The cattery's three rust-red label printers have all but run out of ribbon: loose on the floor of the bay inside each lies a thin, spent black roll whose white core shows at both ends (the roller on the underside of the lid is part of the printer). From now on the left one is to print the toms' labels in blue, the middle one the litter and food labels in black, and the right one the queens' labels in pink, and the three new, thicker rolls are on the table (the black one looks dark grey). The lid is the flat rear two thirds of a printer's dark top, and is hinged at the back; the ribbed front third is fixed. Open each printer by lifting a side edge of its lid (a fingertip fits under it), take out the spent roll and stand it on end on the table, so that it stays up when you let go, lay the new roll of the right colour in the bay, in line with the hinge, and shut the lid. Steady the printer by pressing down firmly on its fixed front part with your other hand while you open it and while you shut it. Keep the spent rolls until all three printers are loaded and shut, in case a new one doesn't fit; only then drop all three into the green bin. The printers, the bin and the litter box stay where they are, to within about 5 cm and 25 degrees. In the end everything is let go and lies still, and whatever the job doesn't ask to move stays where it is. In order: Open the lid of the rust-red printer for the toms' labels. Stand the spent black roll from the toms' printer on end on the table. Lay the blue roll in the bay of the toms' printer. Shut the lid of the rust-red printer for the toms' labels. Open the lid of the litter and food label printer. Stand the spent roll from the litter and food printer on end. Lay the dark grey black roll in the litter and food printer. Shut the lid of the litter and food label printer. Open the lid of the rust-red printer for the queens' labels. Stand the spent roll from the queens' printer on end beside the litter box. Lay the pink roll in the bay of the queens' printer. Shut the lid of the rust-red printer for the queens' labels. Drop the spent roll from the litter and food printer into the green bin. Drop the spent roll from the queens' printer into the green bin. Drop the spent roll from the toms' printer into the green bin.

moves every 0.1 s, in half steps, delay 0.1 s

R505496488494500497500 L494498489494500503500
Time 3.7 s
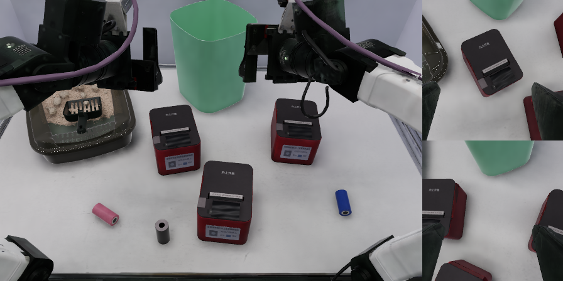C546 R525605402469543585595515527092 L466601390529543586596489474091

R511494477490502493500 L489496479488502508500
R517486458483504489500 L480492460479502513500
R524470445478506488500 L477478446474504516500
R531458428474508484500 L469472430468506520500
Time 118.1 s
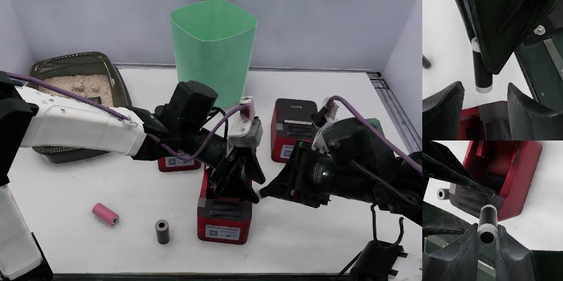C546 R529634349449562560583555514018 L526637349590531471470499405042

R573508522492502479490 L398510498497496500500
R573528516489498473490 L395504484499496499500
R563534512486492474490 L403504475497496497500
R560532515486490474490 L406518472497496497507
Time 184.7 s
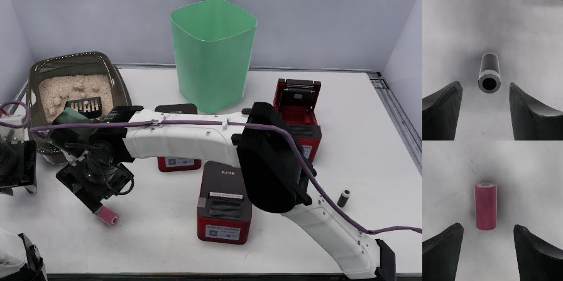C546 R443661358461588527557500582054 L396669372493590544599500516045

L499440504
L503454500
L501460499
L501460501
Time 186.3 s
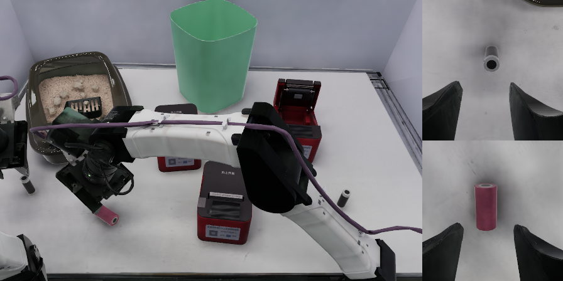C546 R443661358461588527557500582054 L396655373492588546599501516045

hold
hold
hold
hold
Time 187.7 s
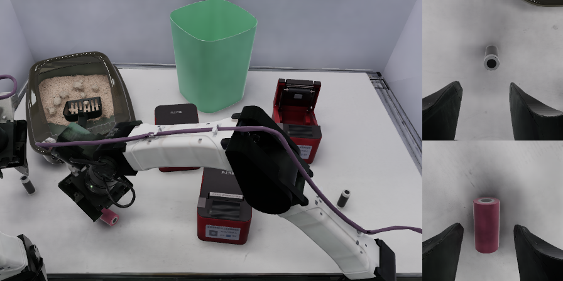C546 R441670358458587528557501582054 L396655373492589546599501516045

R513540495498498493500
R514534494500498492500
R514530494500498492460
R514526494498498493460
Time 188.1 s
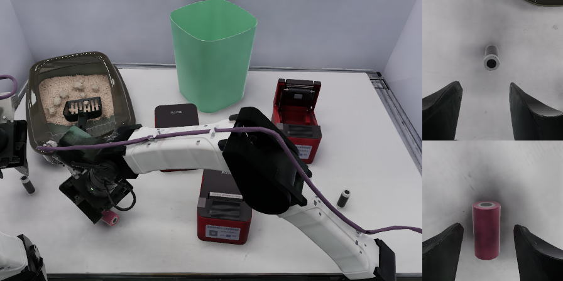C546 R440672359458586528557501582048 L396655373492589545599501516045

R514524494500498494460
R514524494500498494474
R514522494500498494474
R514522494498498493474
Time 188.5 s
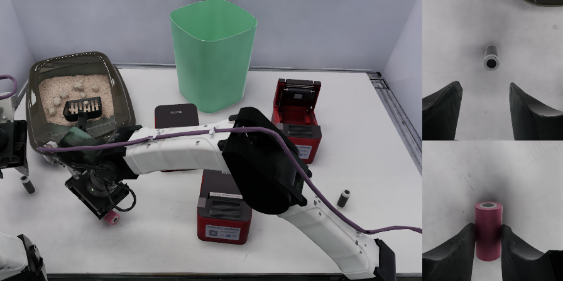C546 R440672359458586528557501582027 L396655373492589545599501516045

R514504494498498493490
R514486494498498493490
R518456495498498493490
R523428499498498493490
R518420501
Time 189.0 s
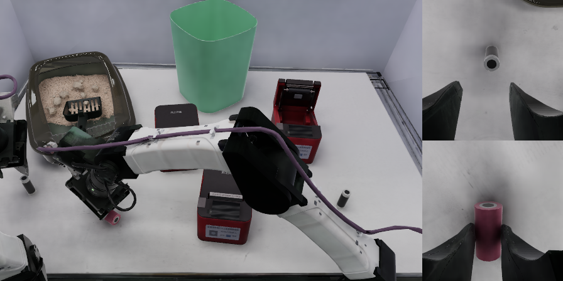C546 R441672358459587527557500582027 L396655373492589546599501516045

R531408510500496497490
R549402518501492499490
R563390523501490499490
R555396524500494503490
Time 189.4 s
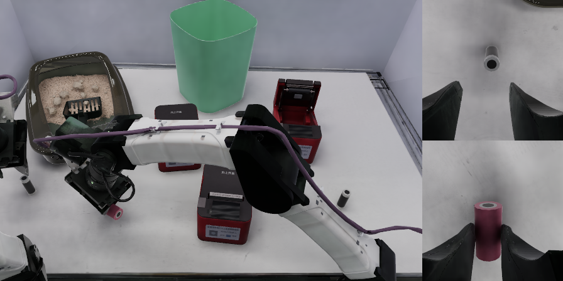C546 R444665359462588527555498584027 L396655373492589546599501516045

R560400526500494503490 L511498500501502499500
R569416523497492500490 L523496502501504499500
R579424521496488496490 L531494505501506499500
R567434516496490496490 L528494502501506499500
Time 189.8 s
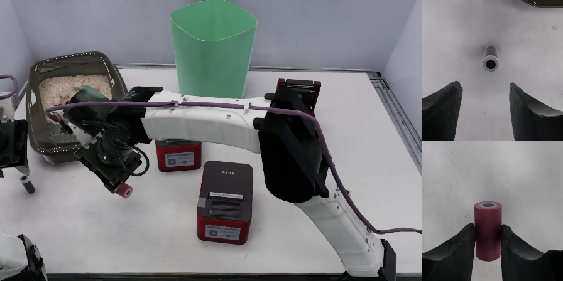C546 R450654364459587527553498585027 L397655373492589546599501515045

R569428520497490497490 L540492501504506498500
R574426517497488500490 L550488503504508498500
R584424521496486499490 L565488503506512497500
R573432516497488500490 L552494497503508497500
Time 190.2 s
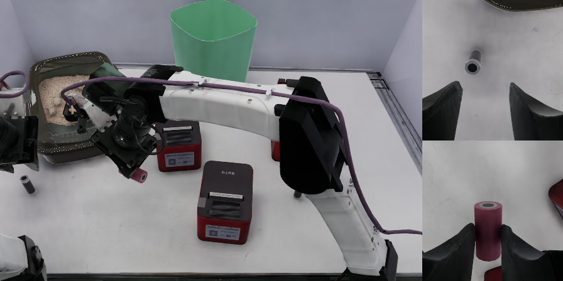C546 R458647369460588526550498586027 L403653376496587549600500509045

R571432520497488500490 L555498494501506499500
R576442516497486500490 L563500494501508499500
R588444517496484496490 L582498494501512499500
R577450514496488499490 L559502492500508500500
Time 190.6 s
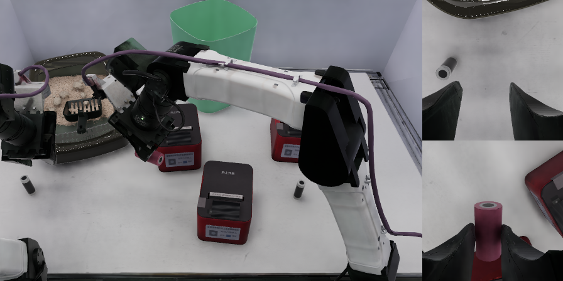C546 R467640374459588524547497588027 L413651378501585552600498501045

R578448518497488500490 L555500494501504501495
R580450514497484500490 L558500497501504501495
R590454515496482499490 L571496500504508501500
R574458512496486499490 L557496501504506501500
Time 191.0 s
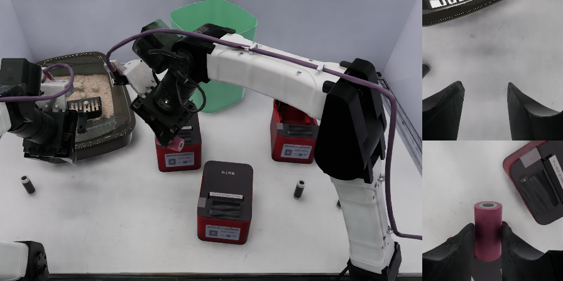C546 R477635380459588524544496590027 L425650378507585552600496492041

R577460511497486500490 L551492504507504501500
R578464510496484502490 L554488509507504501500
R590462515496482502490 L570486513510510501500
R577464511496486502490 L556486514510506501500
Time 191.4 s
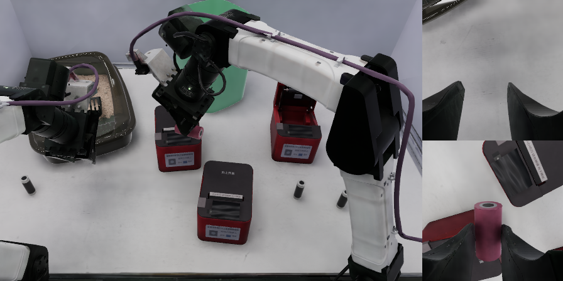C546 R487633386459589522540496592027 L435649378512584553599495484041

R575466510496484502490 L554482521510504501500
R574470506496482502490 L558478526513504501500
R582468511496480502490 L573474527513510501500
R570466505496484504490 L557478523513506501500
